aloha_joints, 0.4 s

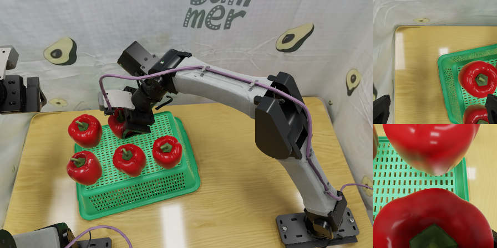R joints 50 131 118 -49 -29 -42, 293 158 145, -10 62 -78, 99 15 -1, 69. L joints 11 75 90 -79 7 12, 276 345 299, 45 -4 -89, -4 -100 2, 89. Camera -103 38 773, 51 -6 -86, -12 -99 0
[0.198, 1.308, 1.573, -1.385, 0.122, 0.201, 1.00, 0.868, 2.289, 2.056, -0.862, -0.503, -0.727, 0.77]

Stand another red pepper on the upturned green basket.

[0.198, 1.308, 1.573, -1.385, 0.122, 0.201, 1.00, 0.868, 2.289, 2.066, -0.874, -0.500, -0.730, 1.00]
